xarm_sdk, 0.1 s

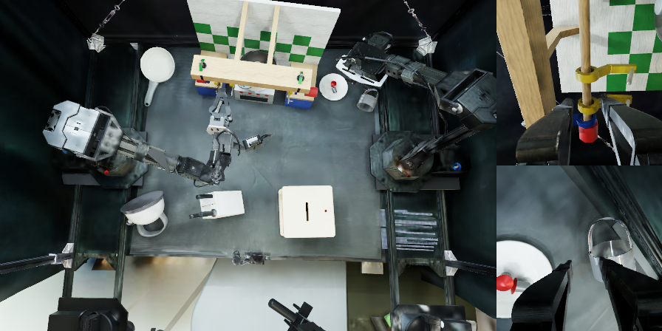R 245 -336 73, 4 -38 -92, -59 -76 29, 24. L 123 99 274, 99 -13 7, 7 0 -100, 24. Camera -200 22 1029, 18 1 -98, 2 -100 -1
right.set_servo_cartesian([245.1, -335.7, 73.5, 162.8, -14.6, -33.4])
right.set_gripper_position(324)
left.set_servo_cartesian([123.3, 99.4, 273.9, -85.9, 0.5, -97.6])
left.set_gripper_position(316)

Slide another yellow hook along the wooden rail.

right.set_servo_cartesian([245.1, -335.7, 73.4, 162.8, -14.7, -33.5])
right.set_gripper_position(308)
left.set_servo_cartesian([148.5, 101.4, 274.1, -85.7, 0.1, -97.0])
left.set_gripper_position(323)
